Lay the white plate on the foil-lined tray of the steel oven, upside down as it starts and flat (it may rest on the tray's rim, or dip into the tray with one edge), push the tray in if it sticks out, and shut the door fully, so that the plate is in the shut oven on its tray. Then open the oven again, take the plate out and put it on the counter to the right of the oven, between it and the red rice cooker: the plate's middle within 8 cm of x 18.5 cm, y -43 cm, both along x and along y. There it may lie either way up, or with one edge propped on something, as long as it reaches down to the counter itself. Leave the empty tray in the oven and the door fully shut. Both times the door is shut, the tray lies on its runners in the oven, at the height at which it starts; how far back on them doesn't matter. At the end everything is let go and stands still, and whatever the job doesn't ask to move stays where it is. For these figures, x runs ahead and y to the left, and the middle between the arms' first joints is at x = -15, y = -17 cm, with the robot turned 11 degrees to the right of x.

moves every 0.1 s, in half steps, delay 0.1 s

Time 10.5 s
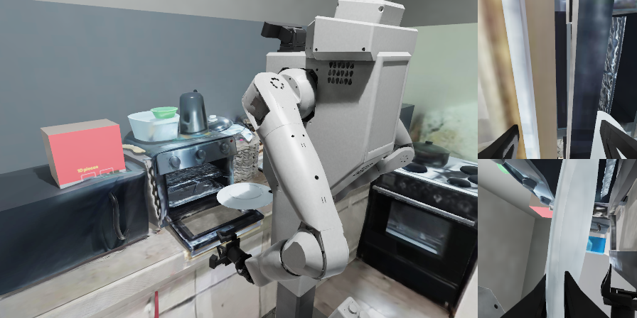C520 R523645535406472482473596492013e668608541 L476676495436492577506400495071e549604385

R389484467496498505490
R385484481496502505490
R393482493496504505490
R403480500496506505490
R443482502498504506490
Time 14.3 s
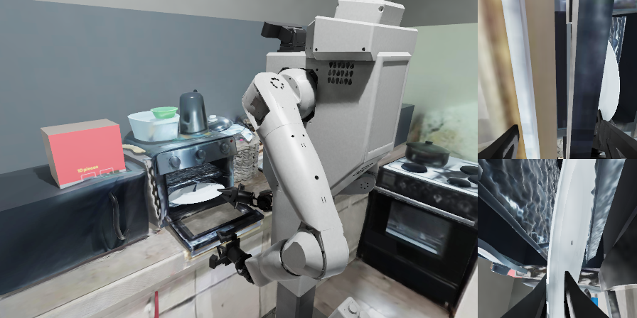C520 R471645541403486517484598492013e630630533 L476676495436492577506400495071e549604385

R478512513503516490490e477506512 Le499502502
R489516507499508492490e485502524 Le499502502
R499514502e494496545 Le499502502
R477520512503514487490
R480520514503516487490e473504514 Le499502502
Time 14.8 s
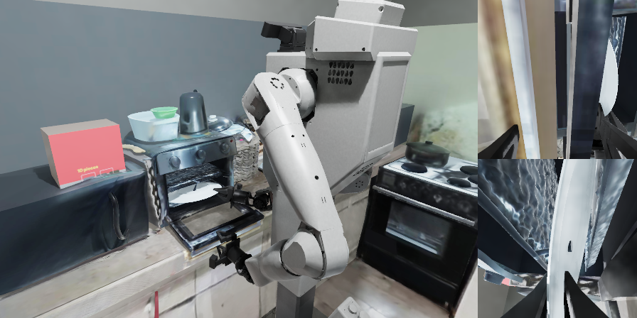C520 R468646542404489525488599496013e626631538 L476676495436492577506400495071e549604385

R488520505498510490490e481502523 Le499502502
R475522511499514483490
R478522510501512483490e471504512 Le500502503
R470530511495522478490
R477528509497516482490e464506509 Le499502502
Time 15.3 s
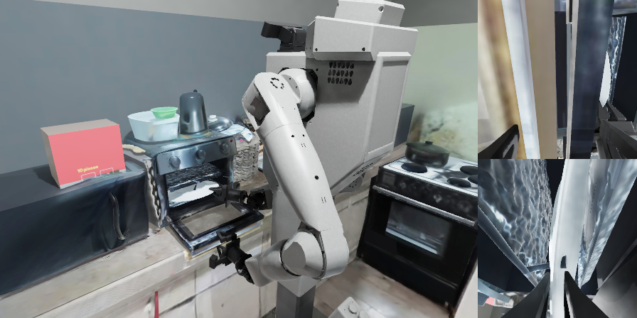C520 R461645545408498540496600496013e618632540 L476676495436492577506400495071e549604385

R469528508494518479490
R481524510497510485490e469502521 Le499502502
R474530509496514481490
R469534521494516476490
R462532520491516477490e448508477
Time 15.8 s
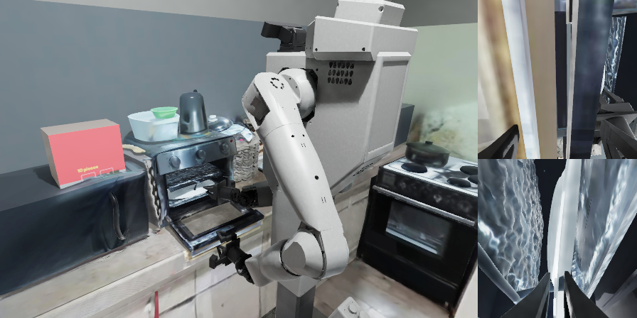C520 R454645548414507550504600494013e609633540 L476676495436492577506400495071e549604385

R466534518491512479490e456506478
R473540514490510481490
R488544505493506484490
R499550502493502486490
R505548497495500488530
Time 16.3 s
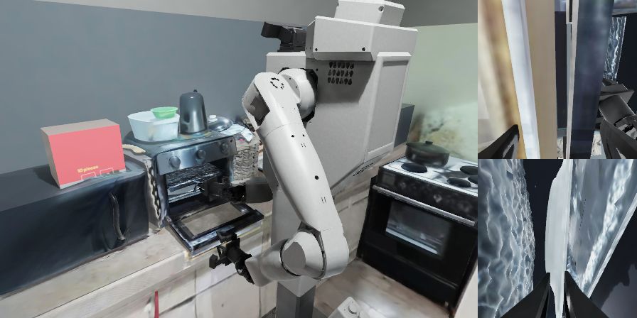C520 R447645554419512557509599491013e600634537 L476676495436492577506400495071e549604385

R506544492495500488530
R506536492496500489524
R505524494498500493506
R508528494496500492500
R508530494496500492500
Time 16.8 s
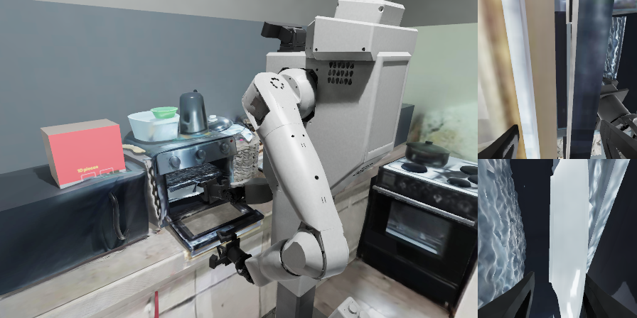C520 R447648553419517556512599488041e600634537 L476676495436492577506400495071e549604385

R507522498500500494500
R515512492500496497500
R522508487500494497500
R534500479498490499500
R543498474498486499500
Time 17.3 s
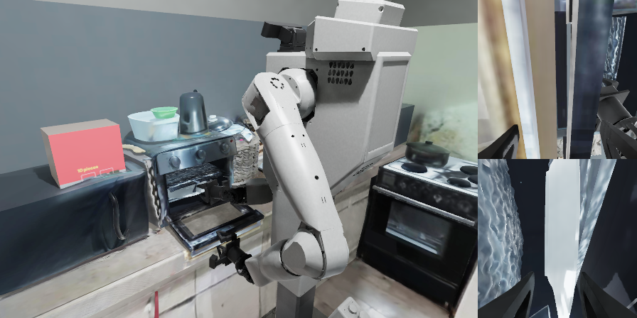C520 R450649551417518554513598488041e602634537 L476676495436492577506400495071e549604385

R534502479498488499500
R522506490
R510504498
hold
hold
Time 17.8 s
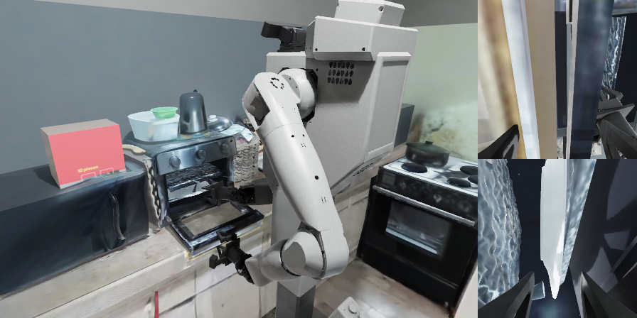C520 R455650548415519549515598489041e609633540 L476676495436492577506400495071e549604385

hold
hold
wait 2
R521494497502490504500
R541488495505478507500
R586484497510460513500
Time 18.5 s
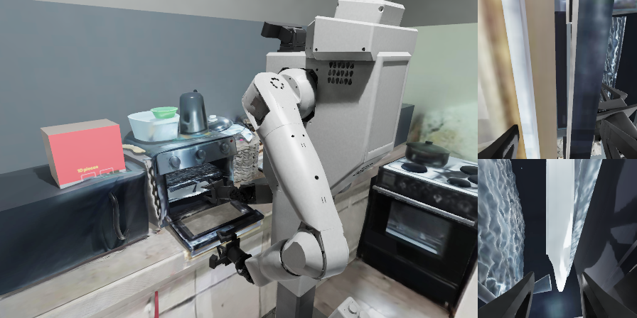C520 R458646545409514539511599491041e616631543 L476676495436492577506400495071e548604385

R602494503511458512500e630460557
R598492499509462511500e619458548 Le484500494
R609490492507466511500e619452542 Le481500492
R585496493505478507500
R590498492505480507500
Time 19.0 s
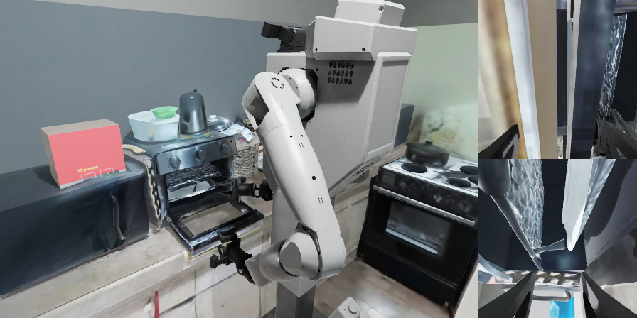C520 R478643543401504516504600499041e636624553 L476676495437492577505400495071e547604384

R570498494503484505500
R590494490502484510500
R567500491500490506500 Le476500491
R591504488502490504500e577452505 Le475500489
R566504493500492503500e554466498
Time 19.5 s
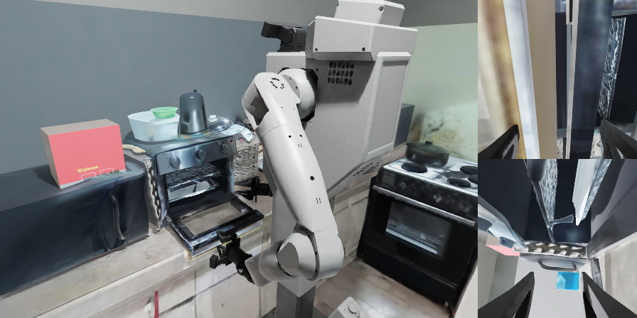C520 R496643541400498504498600500041e653614559 L477676495436493577505400494071e545603384

R587496490499490507500 L495484496
R562504492500494503500 L503484500
R593502495502492504500 L506474500503500500500
R613504506502496504500 L507446495504500501500e483472467
R632500517 L507416495505500504500e482458453
